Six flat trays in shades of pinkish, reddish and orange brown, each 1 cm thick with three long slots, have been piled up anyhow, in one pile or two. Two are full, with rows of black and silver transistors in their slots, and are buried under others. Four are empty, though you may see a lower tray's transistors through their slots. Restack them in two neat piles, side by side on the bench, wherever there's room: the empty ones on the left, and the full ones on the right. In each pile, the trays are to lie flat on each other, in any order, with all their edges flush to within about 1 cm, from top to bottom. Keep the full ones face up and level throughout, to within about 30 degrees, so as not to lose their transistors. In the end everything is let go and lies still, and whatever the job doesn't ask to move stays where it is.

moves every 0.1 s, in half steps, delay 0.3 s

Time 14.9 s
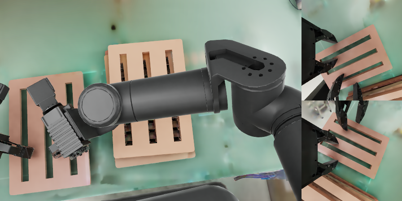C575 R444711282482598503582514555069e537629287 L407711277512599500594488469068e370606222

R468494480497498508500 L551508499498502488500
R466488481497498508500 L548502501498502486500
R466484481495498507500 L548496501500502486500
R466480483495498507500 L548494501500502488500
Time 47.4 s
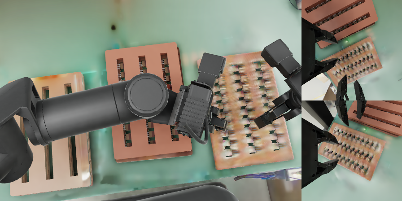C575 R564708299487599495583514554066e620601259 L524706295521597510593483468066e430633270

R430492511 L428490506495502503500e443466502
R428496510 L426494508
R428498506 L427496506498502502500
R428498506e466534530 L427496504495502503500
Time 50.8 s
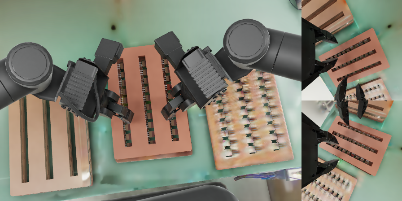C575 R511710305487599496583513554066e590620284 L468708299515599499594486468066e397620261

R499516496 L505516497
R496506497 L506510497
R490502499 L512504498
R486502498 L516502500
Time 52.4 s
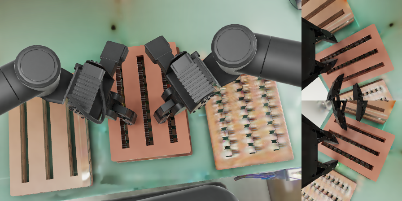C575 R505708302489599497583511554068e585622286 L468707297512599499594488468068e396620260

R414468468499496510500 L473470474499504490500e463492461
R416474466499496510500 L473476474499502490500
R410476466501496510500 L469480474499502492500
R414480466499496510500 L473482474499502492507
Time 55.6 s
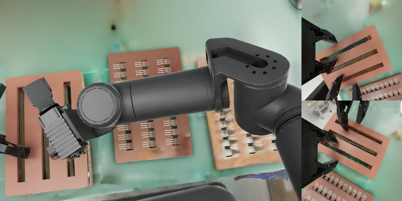C575 R444706281482598503582514556068e537627288 L407706277512599500594489469068e370604221

R475482489497498508500 L544492500500502488500
R473492490497496508500 L544502500500500488500
R471502492499494508500 L546512500500498488500
R477504493499496506500 L538512499499498490500
R485500492497498506500 L533508496497500492500
R498496498497500506500 L511500495497502494500
R511498506 L491498493499500496500
R513488506 L491488495
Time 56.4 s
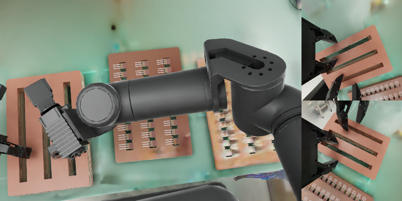C575 R444709282482598503581513557068e537627288 L407709277512599500595489471068e370604221

R512478504 L492478497
R518472502 L516472504
R529472508 L531474508
R551478513500502498500 L555480510
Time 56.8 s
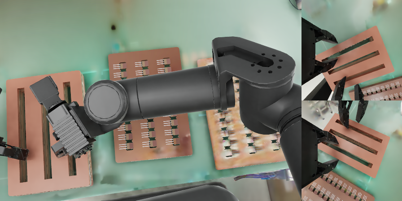C575 R446707282480598501581516557066e541627289 L406707275514599499595486472066e370603220

R563480513 L571484512
R549488511 L557490510
R551490509498500500500 L555494510503502496500
R561490508 L565494511
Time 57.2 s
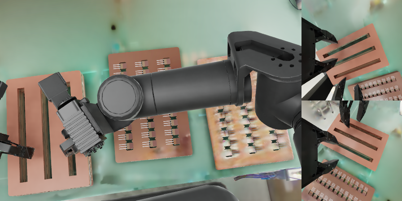C575 R455703283481598501581515556066e549626291 L414702277513599499595487472066e370604222

R571492514 L578494509
R569492511 L576496508
R571494512 L576498508502502498500
R571494512498500500500 L578498509
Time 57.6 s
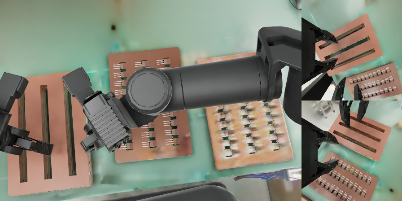C575 R467702284481598500581515556066e561624291 L426701279514599500595486472066e372607228

R571496512 L578498507
R571494514 L578498507501502496500
R571496514 L576500506e526536530
R569496513500500498500 L574500504e530538532
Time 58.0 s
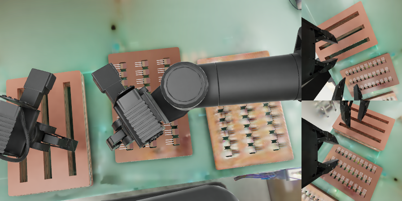C575 R482702286482598499581516556066e575622290 L441701281514599501595487472066e376612234

R571496512 L578500505500502498500
R569494511 L574498508
R571496512 L576500504500502498500
R571496514500502500500 L574502506
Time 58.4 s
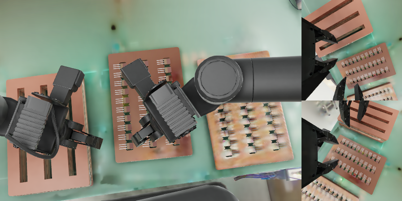C575 R497702288483598499581515556066e587618286 L455701283515599502595486471066e381619242

R571496514 L572502504500500498500
R571494514500500498500 L574500504
R573494512 L574500504
R571494514 L574500506500502498500
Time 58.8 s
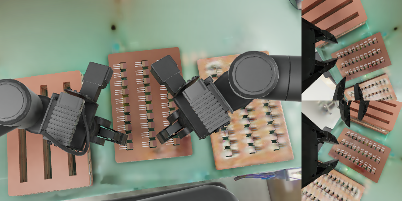C575 R511702290483599498582515556066e599614281 L470701285516599503594486471066e389624249

R571496514500502500500 L572500506
R571496514e540484461 L572502506
R571496514500502498500e537486463 L572502504500500498500e549500541
R571498510 L572500504e549494541
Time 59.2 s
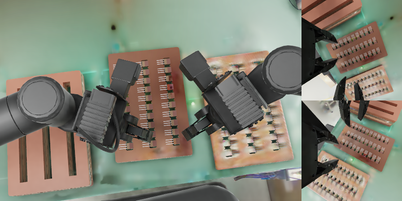C575 R526702291484599498582515556066e608609274 L484701287517598504594485470066e398628257

R573498510 L569498509502502500500
R573498510498500498500 L569498509
R573498510 L569502509
R573498514 L571502510502500500500e560492534
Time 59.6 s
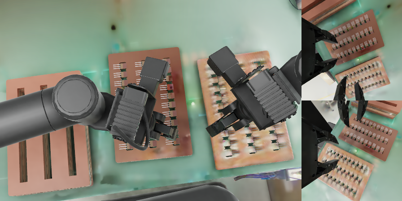C575 R540702293484599498582514556066e615605267 L499701288518598504594484470066e409629264

R573500516 L570504507e558486534
R571504514500502498500 L567506509502502500500
R571508512 L567512509
R565510509 L563512509
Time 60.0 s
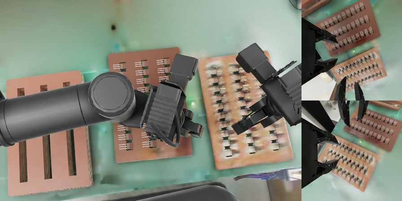C575 R555702295485599497582514556066e620601260 L513702290518598505594484470066e421630269

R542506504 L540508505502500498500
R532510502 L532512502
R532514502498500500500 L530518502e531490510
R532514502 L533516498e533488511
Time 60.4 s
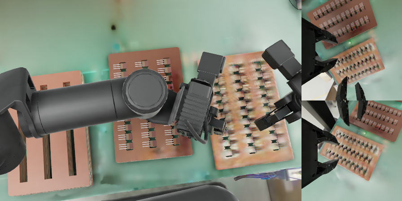C575 R567704297486599497582513555066e623598255 L525703292519598506594484469066e432629273

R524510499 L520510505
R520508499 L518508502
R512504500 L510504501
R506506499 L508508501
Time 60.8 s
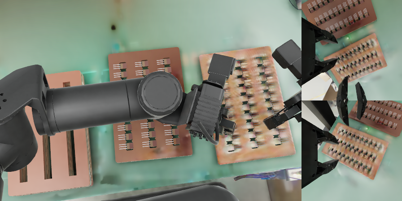C575 R573707298486599496582513555066e623597254 L531707292519598506594483469066e437629274

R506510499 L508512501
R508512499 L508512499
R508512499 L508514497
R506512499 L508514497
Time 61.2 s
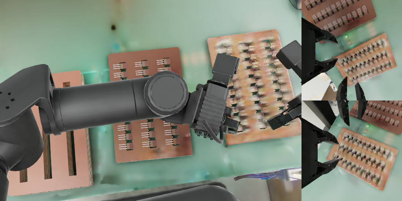C575 R575709298486599496582513555066e624597253 L532708293519598506594483470066e440629274

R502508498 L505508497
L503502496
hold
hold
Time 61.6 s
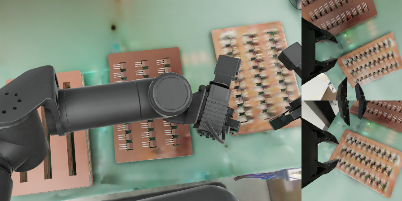C575 R576711298487599496582513555066e624598254 L533710293519598506594484470066e441630274

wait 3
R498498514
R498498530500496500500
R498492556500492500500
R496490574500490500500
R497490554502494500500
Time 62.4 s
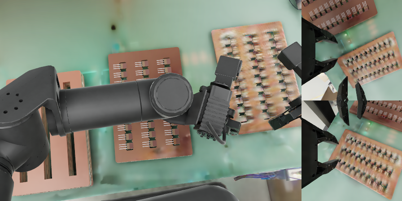C575 R576711300486599495582514556066e622599256 L534710293519598506594484469066e442630274

R495492552502494500500
R499494564502492500500
R493492578502490500500
R498492576500490500500
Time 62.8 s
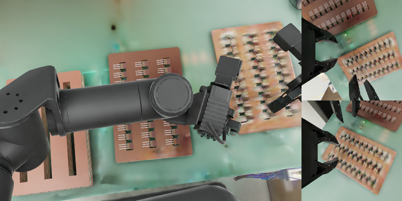C575 R576710311487599493578514561066e618601263 L534710293519598506594484469066e442630274

R496494576502490500500
R498496576502490498500
R496498576500490500500
R496498576500490500500
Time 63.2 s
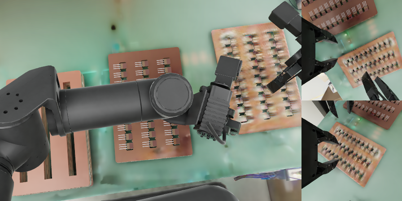C575 R576710326487599493573514566066e611603272 L534710293519598506594484469066e442630274

R498498576502492498500
R498500576502492500500
R500502577500490500500
R502504575500490498500
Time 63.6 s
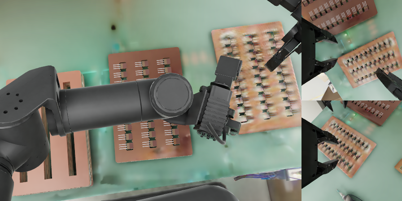C575 R575710341487599492568515572066e602604281 L534710293519598506594484469066e442630274

R500504577502490498500e426524536
R500504575502490498500e413532535
R496508546
R499506536500498500500
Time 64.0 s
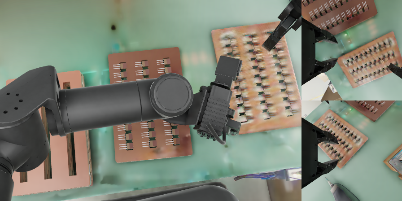C575 R575710357489599491562514577066e589606289 L534710293519598506594484469066e442630274

R503506539498496500500
R501518524
R499530504
R501528492
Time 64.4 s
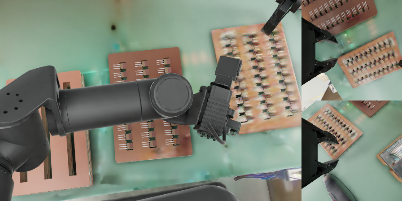C575 R574711366487599490558515580066e574612294 L534710293519598506594484469066e442630274

R499520494
R493510491
R492504485
R489500474
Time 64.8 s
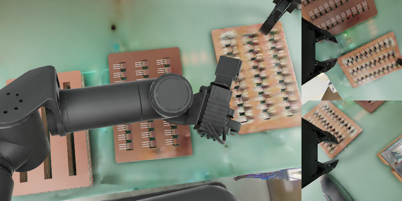C575 R574716366489599491558514580066e564616295 L534710293519598506594484469066e442630274

R486498466e636460480
R481496445e625468473
R472496440e589480472
R469498443
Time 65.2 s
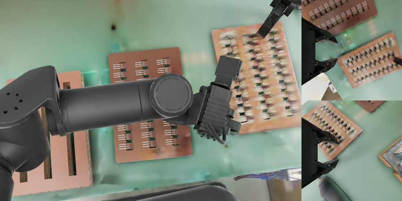C575 R573717363490599491559513579066e573614293 L534710293519598506594484469066e442630274

R473500444
R476502440
R476502440
R477502444
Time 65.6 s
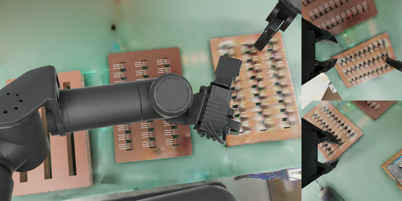C575 R568716352489599492559513580066e589611288 L534710293519598506594484469066e442630274

R480502451
R485502462
R488502468
R496486487
